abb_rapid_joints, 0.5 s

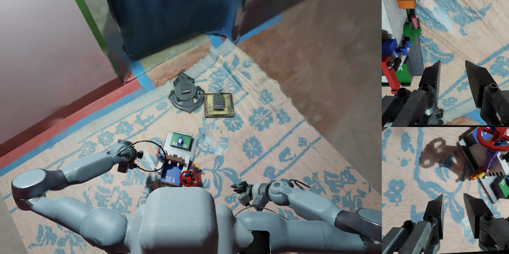R joints -55 -10 -37 127 -28 12 -10, 188 -237 271, 17 51 -84, 66 58 48, 25. L joints -8 -23 80 -112 68 -31 40, 383 268 220, 24 -5 -97, 23 97 0, 29. Camera 48 -24 1555, 35 0 -94, 0 -100 0
T_ROB_R: MoveAbsJ [-54.6,-9.7,-37.0,126.8,-28.3,12.0,-10.0], vmax, fine, tool0;
T_ROB_R: g_MoveTo 24.8;
T_ROB_L: MoveAbsJ [-8.5,-22.8,79.9,-111.9,68.2,-30.6,40.5], vmax, fine, tool0;
T_ROB_L: g_MoveTo 28.6;

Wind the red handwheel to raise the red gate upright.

Stop;
